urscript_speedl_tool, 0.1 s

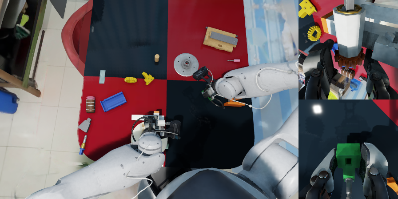R 289 952 259, -17 97 15, 80 4 60, 33. L -1 841 89, 0 87 50, -3 50 -87, 42. Camera 994, 0 97 22, 100 0 0

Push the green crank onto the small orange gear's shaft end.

speedl(in_tool([-0.015, -0.078, -0.035, 0.47, -0.18, 0.51]), a=5) # right
rq_move(255) # right
speedl(in_tool([0.000, 0.000, 0.000, 0.00, 0.00, 0.00]), a=5) # left
rq_move(254) # left
